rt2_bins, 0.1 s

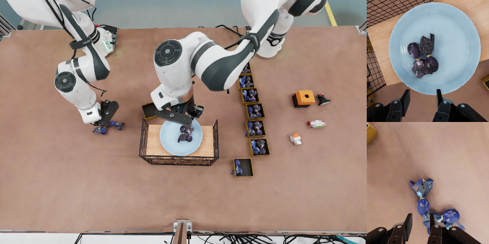R 486 -369 76, 0 0 -100, 90 -43 0, 30. L 541 32 245, 4 12 -99, -32 -94 -12, 45. Camera 825 29 934, -35 -2 -94, 0 100 -2

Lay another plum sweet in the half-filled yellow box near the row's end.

0 128 128 128 128 128 128 170 129 129 127 128 128 125 126
